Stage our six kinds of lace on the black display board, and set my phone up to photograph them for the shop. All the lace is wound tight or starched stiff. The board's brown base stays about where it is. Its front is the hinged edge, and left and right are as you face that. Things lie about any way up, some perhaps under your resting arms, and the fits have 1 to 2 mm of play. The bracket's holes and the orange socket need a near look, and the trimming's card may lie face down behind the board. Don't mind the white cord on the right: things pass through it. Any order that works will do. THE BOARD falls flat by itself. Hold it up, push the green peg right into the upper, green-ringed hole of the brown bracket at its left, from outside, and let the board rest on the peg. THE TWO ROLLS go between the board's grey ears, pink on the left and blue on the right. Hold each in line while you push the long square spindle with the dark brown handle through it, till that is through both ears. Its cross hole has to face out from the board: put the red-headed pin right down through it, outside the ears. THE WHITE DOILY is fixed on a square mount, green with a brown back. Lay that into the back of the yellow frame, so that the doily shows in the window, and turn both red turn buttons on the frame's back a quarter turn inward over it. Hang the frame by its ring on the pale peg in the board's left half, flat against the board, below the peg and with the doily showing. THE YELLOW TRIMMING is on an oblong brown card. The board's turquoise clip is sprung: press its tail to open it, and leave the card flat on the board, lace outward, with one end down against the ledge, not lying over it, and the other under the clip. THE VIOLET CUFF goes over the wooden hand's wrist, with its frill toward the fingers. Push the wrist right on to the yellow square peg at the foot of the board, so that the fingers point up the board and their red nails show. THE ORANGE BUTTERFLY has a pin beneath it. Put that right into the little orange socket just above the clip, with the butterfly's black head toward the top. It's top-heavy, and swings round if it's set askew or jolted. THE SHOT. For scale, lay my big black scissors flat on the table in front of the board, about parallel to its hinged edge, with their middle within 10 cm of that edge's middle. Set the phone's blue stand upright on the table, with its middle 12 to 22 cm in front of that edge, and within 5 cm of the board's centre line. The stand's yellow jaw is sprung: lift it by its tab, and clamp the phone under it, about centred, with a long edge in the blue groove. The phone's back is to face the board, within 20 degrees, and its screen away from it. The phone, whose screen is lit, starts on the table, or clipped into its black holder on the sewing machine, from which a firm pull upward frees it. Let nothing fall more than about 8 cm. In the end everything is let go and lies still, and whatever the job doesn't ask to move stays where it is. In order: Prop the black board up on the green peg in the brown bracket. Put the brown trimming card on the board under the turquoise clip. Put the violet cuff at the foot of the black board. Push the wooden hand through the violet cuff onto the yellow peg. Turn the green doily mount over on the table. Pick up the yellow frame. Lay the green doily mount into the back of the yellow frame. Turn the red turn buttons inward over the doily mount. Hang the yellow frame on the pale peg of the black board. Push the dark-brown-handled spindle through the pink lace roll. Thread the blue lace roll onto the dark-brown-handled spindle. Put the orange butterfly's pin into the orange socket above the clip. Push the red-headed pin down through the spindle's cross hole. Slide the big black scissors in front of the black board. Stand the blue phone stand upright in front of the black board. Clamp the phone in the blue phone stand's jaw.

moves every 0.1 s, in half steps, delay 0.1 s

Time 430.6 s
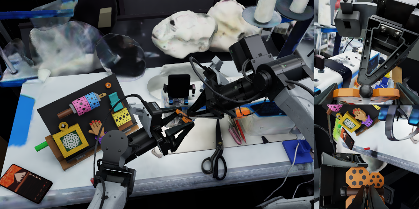C555 R522634340424565503565575514009 L520634338586484548544477413058

R500500498498500500523
L500502494
L501502492504504504490
L501502492504504504490
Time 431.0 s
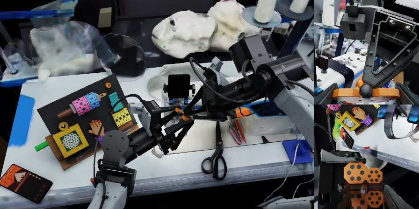C555 R522635339424565503565575513035 L519634339585483550546475415058

R510488503 L503502492504506504490
R520480502 L503502492504504502490
R540460501 L500502494
R556444500
R544456496
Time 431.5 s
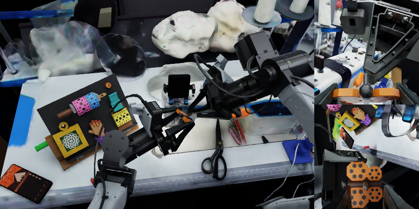C555 R525631340425566504566575512035 L520634338586484548544476413058

R523478488500494502500
R505498482498492500500
R501498490498494502500 L490502505496492500490
R500496496 L481502509494486500490
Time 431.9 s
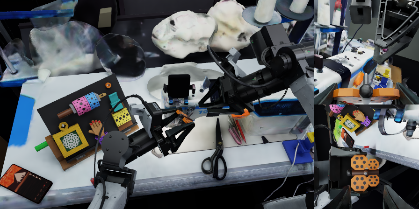C555 R530627339425566504566574512035 L520634338586484548544477413058

R500496498 L467506517486472499490
R500496502 L454516526476460498490
R500494502 L447526540466454499490
R500494502 L442536550458452501490
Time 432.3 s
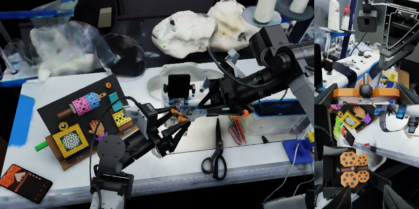C555 R530628339424565502565575513035 L516631338580483557553476418058

R500496502 L441544560450452502490
L443534562450454502490
L443526560450456502490
L443524556452456504490
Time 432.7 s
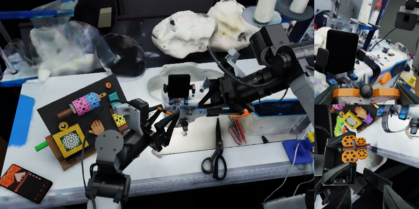C555 R530627339424565502564575514035 L508635344567496575568463437058

L445526556450458504490
L446528554447460506490
R491502507506504500500 L446532554445462506490
R483504513510506501500 L446534550445462506490
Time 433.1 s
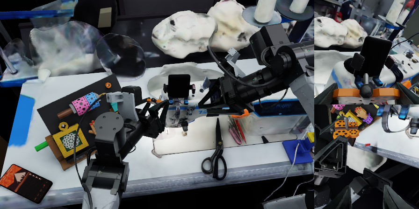C555 R530627339424565502564575514035 L501636352552513585579455459058

R466510523520514502500 L446534544445462506490
R454512526528520502500 L449528538447464506490
R445514534536528503500 L447524538447464508490
R442510548542534505500 L447526534447464510490
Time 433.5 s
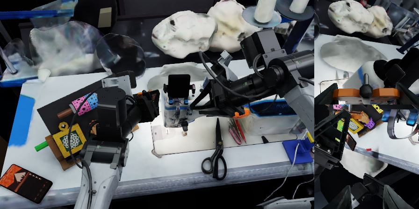C555 R524630339423564508564575517035 L495639361537536586586451484058

R440516553548540508500 L449530530447464510490
R437518557550542508500 L450532526447466512490
R435522555553546510500 L450532522447466512490
R435516555557550515500 L448530520445466514490
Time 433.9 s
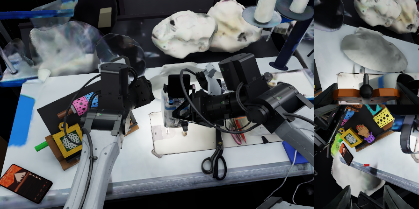C555 R513637340425561525566571523035 L489641368522556580589455507058

R439518557559550519500 L449530516445468516490
R443512560559552521500 L449528512445468516490
R465488561548546522500 L460528497457476513490
R465484561546544522500 L458530493457476515490
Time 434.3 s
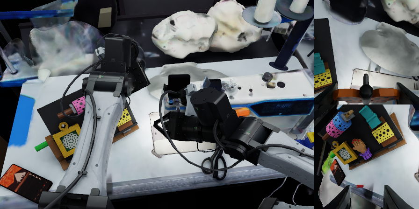C555 R502649340429554545569566530035 L483642375509573568589464527058

R463496563546542522500 L456530493453474516490
R455522557545540520500 L451526510448472520490
R454532552543538517500 L447532512446470522490
R468508552541536519500 L438550503442472523490
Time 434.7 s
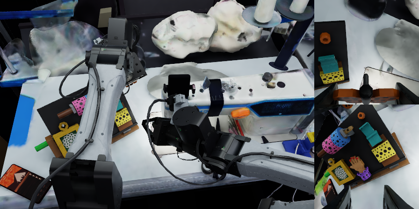C555 R494656346434543562571562532035 L479643380498584554588476540058

R478482544538532523500 L434558495444474524490
R493462534532526523500 L445550484454480518490
R504460524523520518500 L454548476463484515490
R509468515517516513500 L462540475473488510490
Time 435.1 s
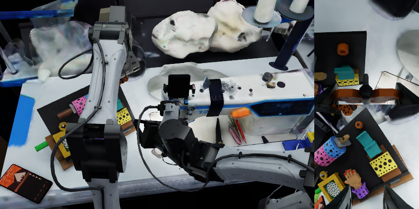C555 R489660351439531573571561534035 L471649385486592536585492552058

R511478511511512509500 L465534485479490508490
R511486507509510507500 L471532490485492507490
R512494505506510504500 L477532492487494507490
R510496503504508502500 L481530492490496505490
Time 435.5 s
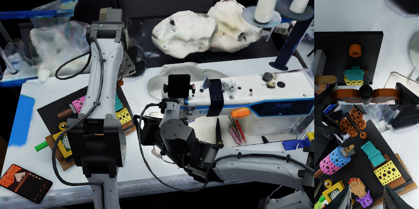C555 R489657352440526576570562534035 L468653384484594531584497555058

R506496502504506502500 L480530494490498505490
R504498502 L480528496492498505490
L482526499494498504490
L484528497494498504490
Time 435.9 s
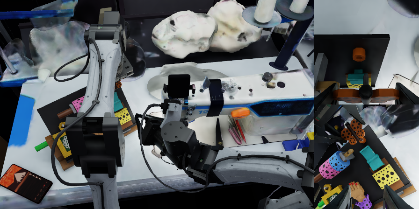C555 R490656353442523578570563533035 L466655384483594530584498555058

L486524497494498502490
L490516495494498502490
L493508493
L497508490494500502490
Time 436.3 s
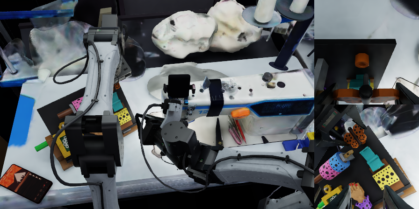C555 R490656353442523579570563533035 L464658385483594529583498555058

L497510490494500502490
L497510490494498502490
L497508488492498501490
L497506490494498502490
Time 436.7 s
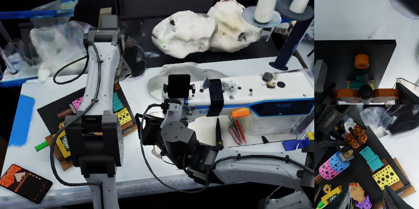C555 R490656353443523579570563533035 L464658385483594530584498555058

L497506490494498502490
L497504492
L496504494
L496502496
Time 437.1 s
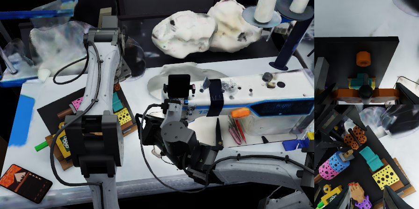C555 R490656353443523578571563533035 L464659384483595528584499555058

hold
hold
hold
hold
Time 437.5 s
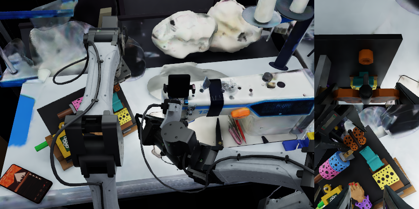C555 R490656353442523578570563533035 L464659384482595527584500555058

hold
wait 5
L498502506
L495506510
L493510511
